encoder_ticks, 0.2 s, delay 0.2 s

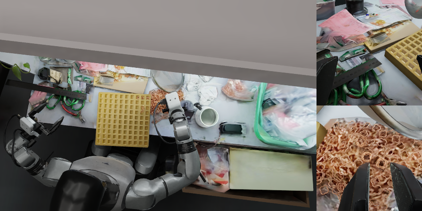R joints -41 -53 33 1 59 58 6, 342 -150 56, 49 36 -80, 58 -82 -1, 21. L joints 23 21 72 -40 -23 46 -80, 163 276 174, 88 -38 -27, -39 -92 4, 82. Camera 248 -124 1011, 6 2 -100, 29 -96 0
1585,1450,2426,2054,2714,2704,2117,21,2311,2282,2866,1591,1783,2577,1139,82

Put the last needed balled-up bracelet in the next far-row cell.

1595,1459,2448,2095,2675,2654,2147,21,2311,2282,2866,1591,1783,2577,1139,82
